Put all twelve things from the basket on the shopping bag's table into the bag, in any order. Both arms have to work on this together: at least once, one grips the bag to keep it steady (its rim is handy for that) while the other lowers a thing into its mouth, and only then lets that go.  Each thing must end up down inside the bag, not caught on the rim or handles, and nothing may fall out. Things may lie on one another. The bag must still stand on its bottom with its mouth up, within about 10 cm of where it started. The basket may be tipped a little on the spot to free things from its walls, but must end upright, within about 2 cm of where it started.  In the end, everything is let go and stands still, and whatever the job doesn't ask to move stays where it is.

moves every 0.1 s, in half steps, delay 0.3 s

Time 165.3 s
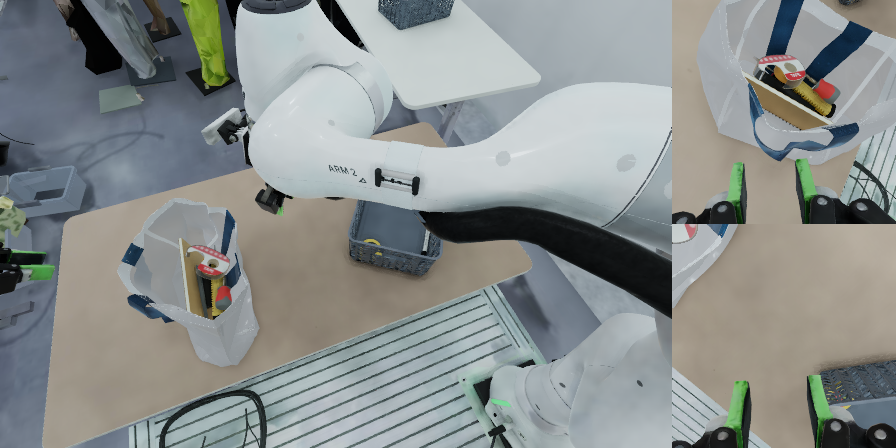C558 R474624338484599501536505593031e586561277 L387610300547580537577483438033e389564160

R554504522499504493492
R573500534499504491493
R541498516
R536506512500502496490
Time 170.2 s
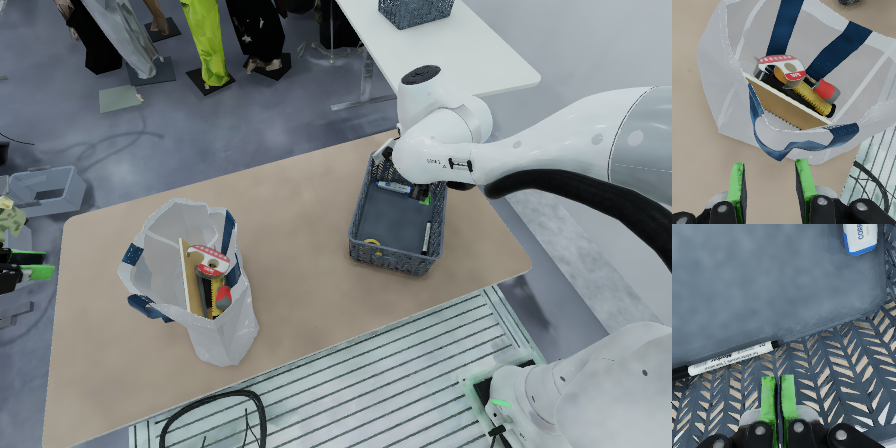C558 R557673370521597492552496586001e598559282 L387610300547580537577483438033e389564160

R509544499
R508542501
R506542500
R506532502
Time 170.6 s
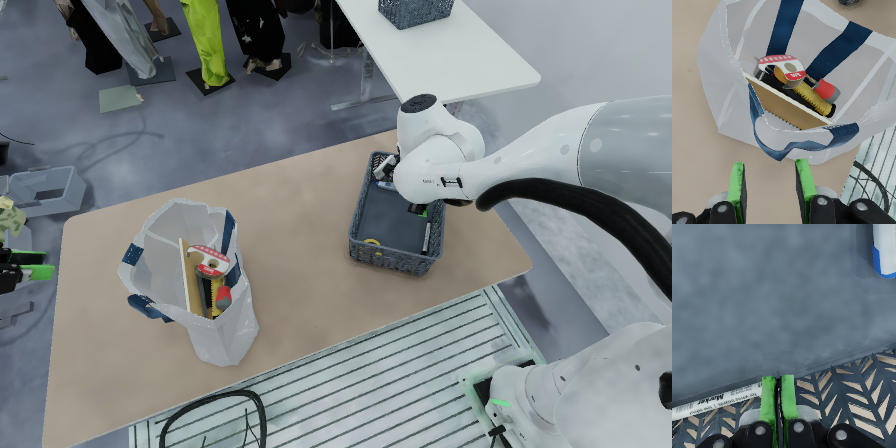C558 R559684370521597492552496586001e596561286 L387610300547580537577483438033e389564160

R509508499
R514500497
R517500496
R517500496
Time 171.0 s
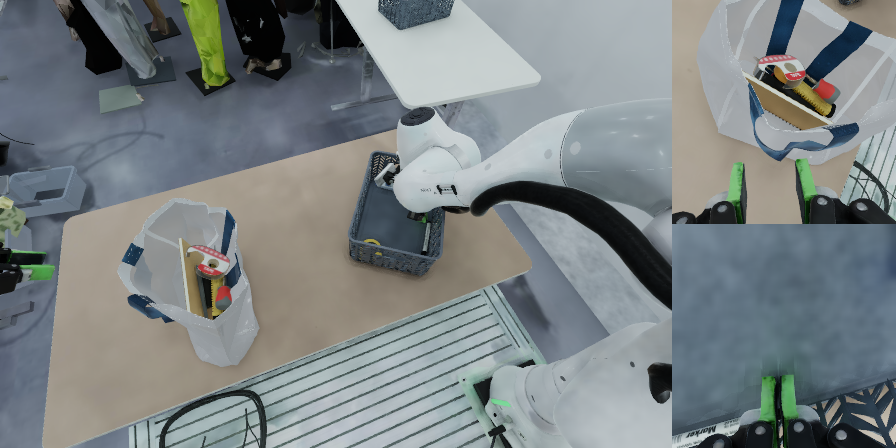C558 R560690370521597492552496586001e595562288 L387610300547580537577483438033e389564160

R497488497501504498499
R479474498501508498499
R473470487504520495499
R481476477509532495499
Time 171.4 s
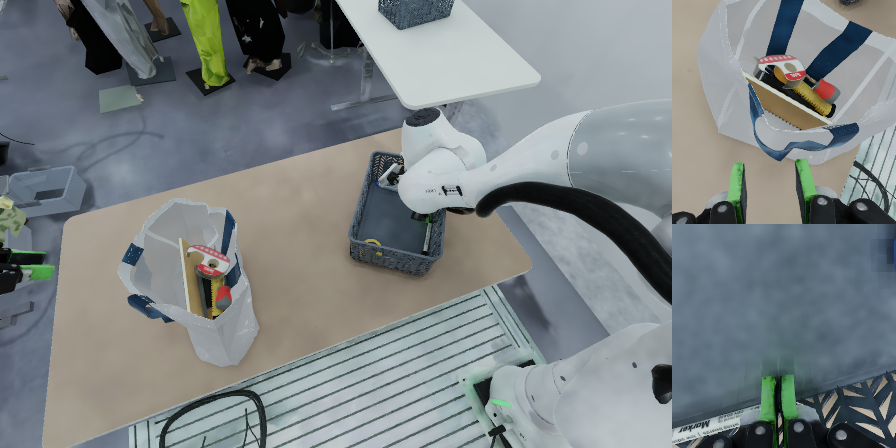C558 R562690369521597492553495585001e596561287 L387610300547580537577483438033e389564160

R487484469510536496499
R486482471511534494499
R484482470511534494499
R486482471511536494499
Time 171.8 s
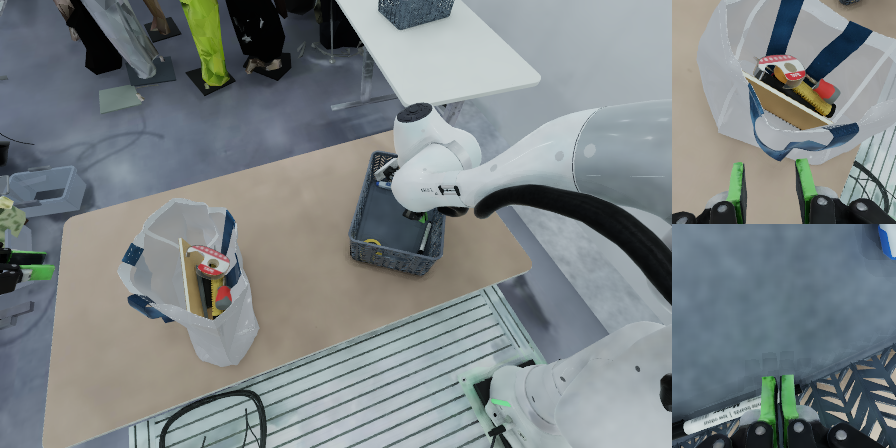C558 R557685365523597493569489571001e596560284 L387610300547580537577483438033e389564160

R489486468510536496499
R494486467510536496499
R494492465507536492499
R496494466506536490499
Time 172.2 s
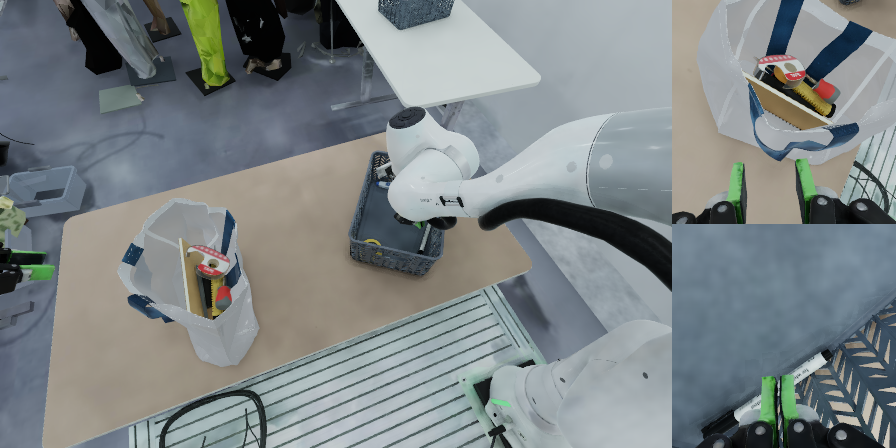C558 R554681359525597495585481549001e597559280 L387610300547580537577483438033e389564160

R497496471505534487499
R499496471503532486499
R501498470504534484499
R501502470504536484499
